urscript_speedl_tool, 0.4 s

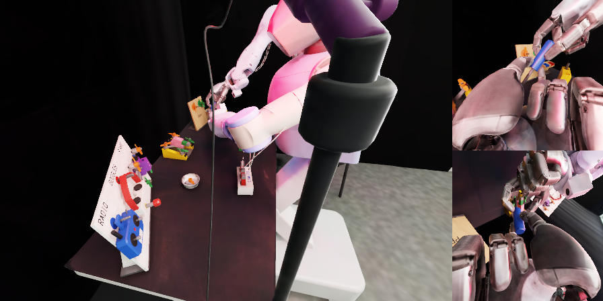R -72 402 1046, -23 74 -63, 77 -25 -58, 18, tips -49 -75 197, -46 -102 197, -28 -75 101, -8 -76 93, 11 -84 84. L -78 422 1026, -40 -33 86, 59 63 51, 20, tips -46 81 193, -45 110 193, -28 79 96, -7 80 91, 13 87 82. Camera 597, 0 55 83, 100 0 0

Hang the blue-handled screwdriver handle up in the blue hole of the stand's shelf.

speedl(in_tool([0.000, 0.000, 0.000, 0.00, 0.00, 0.00]), a=5) # right
rq_move(228) # right
set_thumb([0.000, 0.000, 0.000]) # right
set_index([0.000, 0.000, 0.000]) # right
set_middle([0.000, 0.000, 0.000]) # right
set_ring([0.000, 0.000, 0.000]) # right
set_little([0.000, 0.000, 0.000]) # right
speedl(in_tool([0.000, 0.000, 0.000, 0.00, 0.00, 0.00]), a=5) # left
rq_move(160) # left
set_thumb([-0.005, -0.011, 0.004]) # left
set_index([-0.003, 0.008, 0.003]) # left
set_middle([0.000, 0.000, 0.000]) # left
set_ring([0.000, 0.000, 0.000]) # left
set_little([0.000, 0.000, 0.000]) # left
